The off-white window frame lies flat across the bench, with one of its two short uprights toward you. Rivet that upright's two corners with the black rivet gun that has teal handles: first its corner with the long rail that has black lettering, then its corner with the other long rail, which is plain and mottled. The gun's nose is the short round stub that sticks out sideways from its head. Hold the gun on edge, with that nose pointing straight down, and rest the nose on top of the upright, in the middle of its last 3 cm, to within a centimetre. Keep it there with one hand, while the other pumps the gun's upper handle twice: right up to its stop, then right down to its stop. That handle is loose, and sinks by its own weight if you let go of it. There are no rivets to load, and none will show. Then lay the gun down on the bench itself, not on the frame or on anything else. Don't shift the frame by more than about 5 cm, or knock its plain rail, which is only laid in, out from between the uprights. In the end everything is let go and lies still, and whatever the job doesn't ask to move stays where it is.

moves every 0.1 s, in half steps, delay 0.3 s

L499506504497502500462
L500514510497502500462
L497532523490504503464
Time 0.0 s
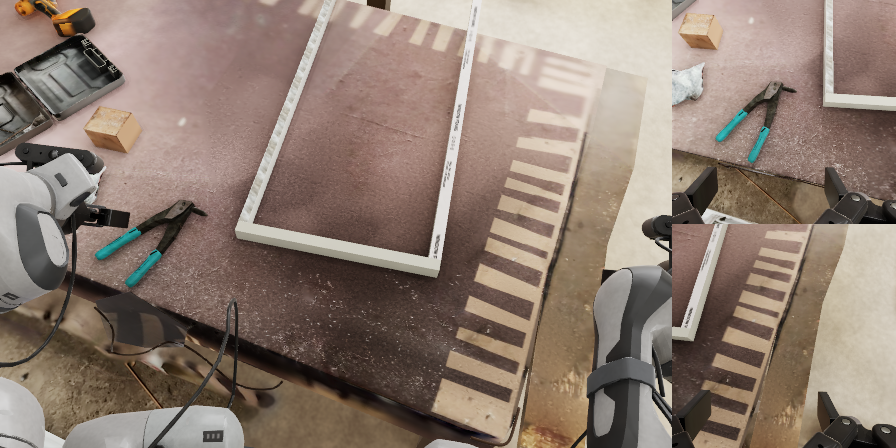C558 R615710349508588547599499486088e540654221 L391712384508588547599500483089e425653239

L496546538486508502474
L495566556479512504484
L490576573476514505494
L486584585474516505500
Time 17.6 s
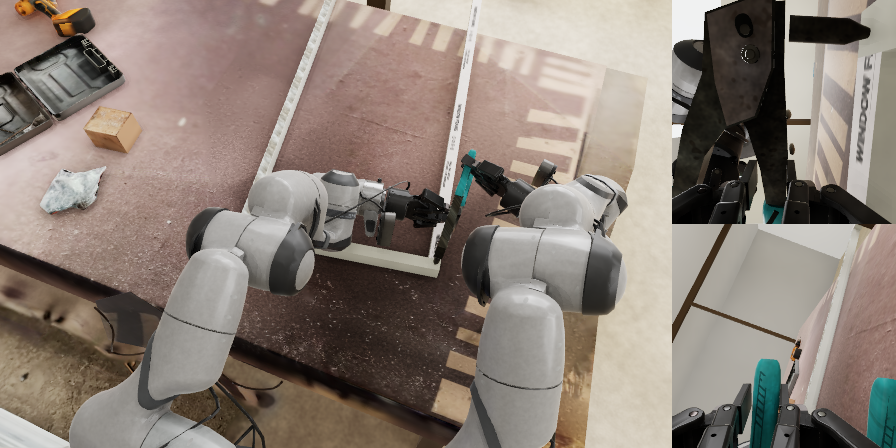C558 R569758453427495568520594529027e566678339 L568783429597505478495600500028e459704362

R488482466 L498506499
R489490472 L498506499
R492512484492496501500 L498506499
R497534498486496505500 L498506499
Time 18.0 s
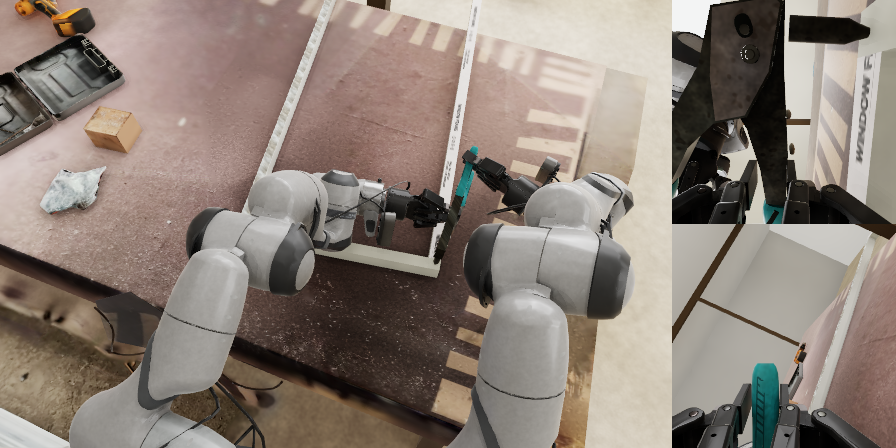C558 R568753450427493568522592533027e565674337 L568783429597505478495600500028e459704362

R501554508480496507500 L498506499
R507574520474496508500 L497506498
R508584529473496509500 L496504499
R510586533474496508500 L496502499
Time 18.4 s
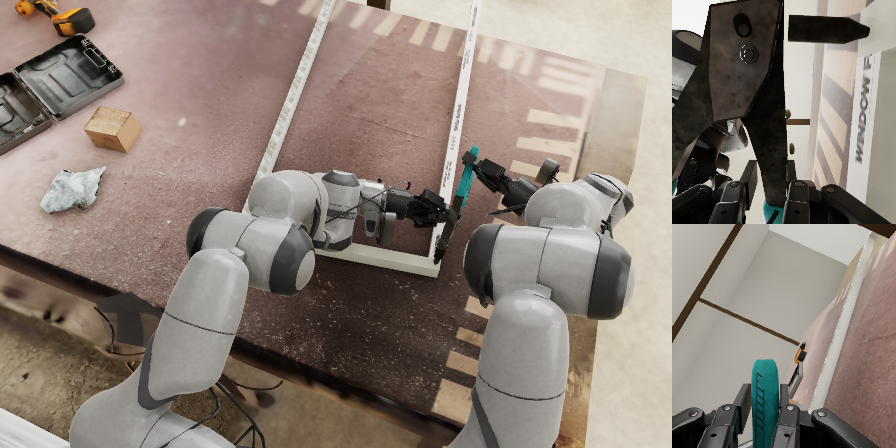C558 R568754449427494568521593531027e565675337 L568784429597505478495600501028e459704362

R511566528480496507500 L496500499
R510546523484496505500 L496500499
R509504512496498502500 L496500499
R506470499505498496500 L496500499
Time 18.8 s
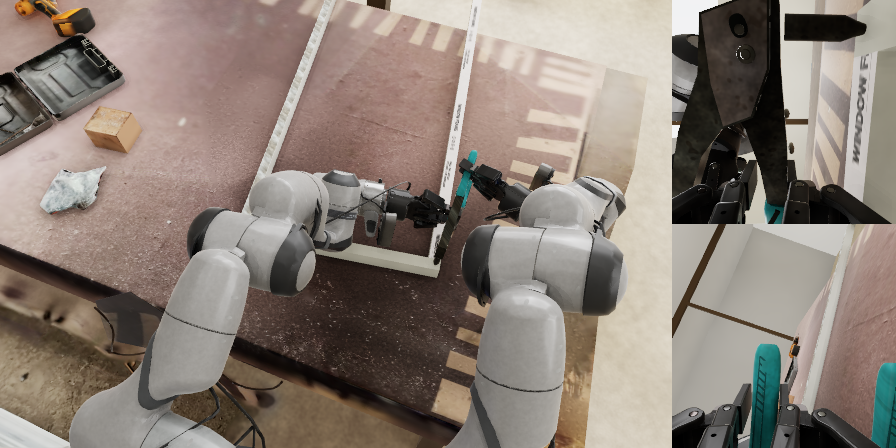C558 R568764452426498568518596522027e566679340 L568784429597506478494600501028e459704362

R503442487512500494500 L496500499
R498420476519500492500 L496500499
R495416464520500493500
R491418456520500493500
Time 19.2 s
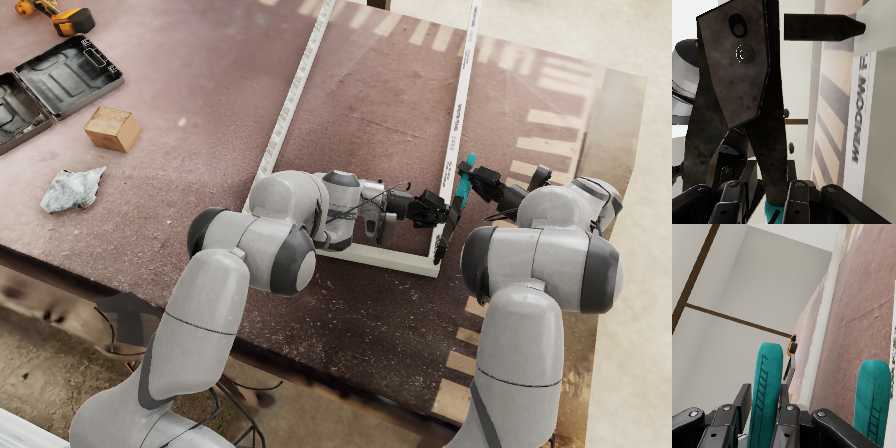C558 R568764452426498567518596523027e566680340 L568784429597506478494600501028e459704362

R493442460514500495500
R496464466507500498500
R497480475
R497486480
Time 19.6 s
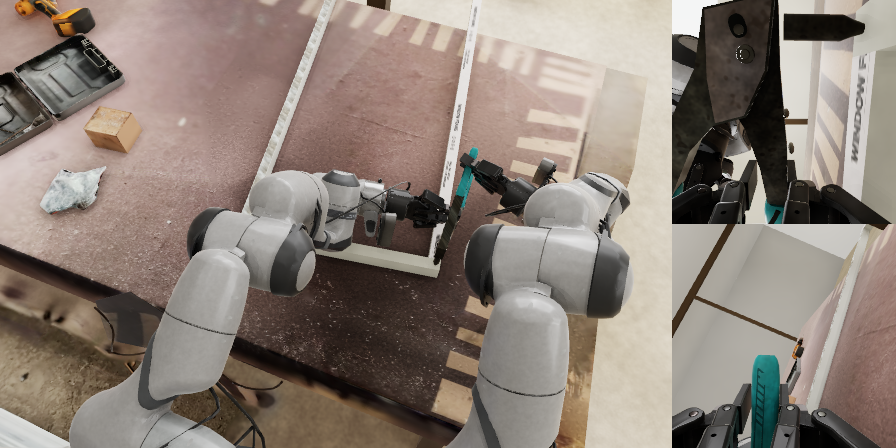C558 R567754450426494567522592532027e566675337 L568784429597506478494600501028e459704362

R502508494495498504500 L496502502
R507528508488498506500 L496502502
R508544516482498507500 L498502503
R511558521478498509500 L498502503
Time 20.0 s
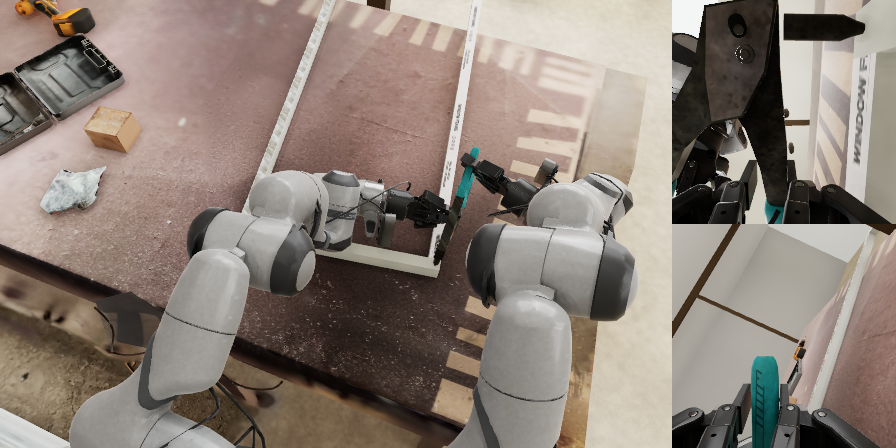C558 R567753449426494567523592533028e566673336 L568784428597505478495600502028e459704362

R512564527480498507500
R513558530482498507500
R511552528484498505500
R512546527485498503500
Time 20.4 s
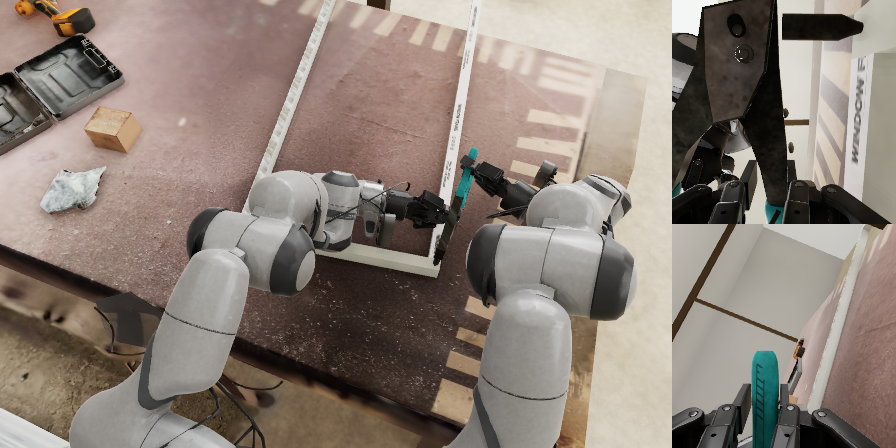C558 R567757449426495567520594528028e566675337 L568784429597505478495600502028e459704362

R513542525485498503500
R512540524486498505500
R512538524488498503500
R513538523488500503500
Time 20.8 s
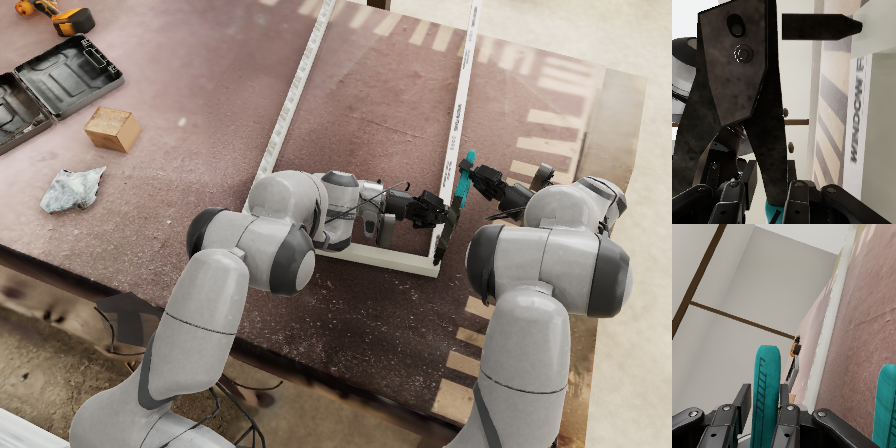C558 R567762451426497567518595524028e567678339 L567784429597505478495600502028e459704362

R511534521488500503500
R511528518489500501500
R511524518490500503500
R511522518492500501500
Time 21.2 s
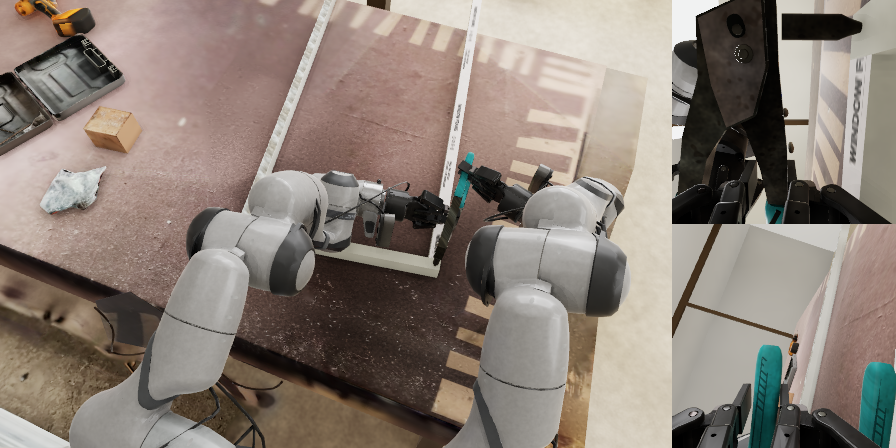C558 R568765452426498567517596521028e567680340 L567784429597505478495600501028e459704362

R509520517492500501500
R511518516492500501500
R511518516493500502500
R511518516493500502500
